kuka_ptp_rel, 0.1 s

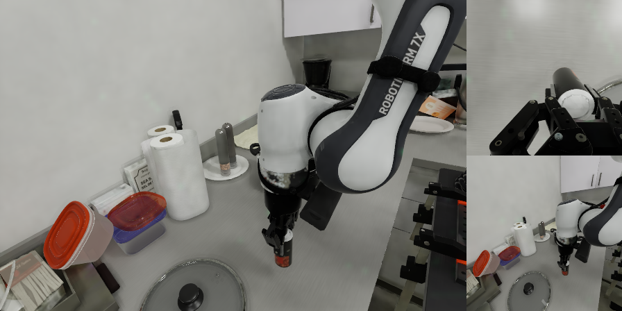R joints 30 25 0 -134 -3 160 30, 439 262 117, 0 0 -100, -6 100 0, 42. Camera 250 595 549, 60 -65 -46, -77 -63 -11

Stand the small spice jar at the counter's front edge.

PTP_REL {A1 1.51, A2 0.15, A3 -0.12, A4 -0.58, A5 -0.09, A6 0.68, A7 2.16}
GRIP(1.3)
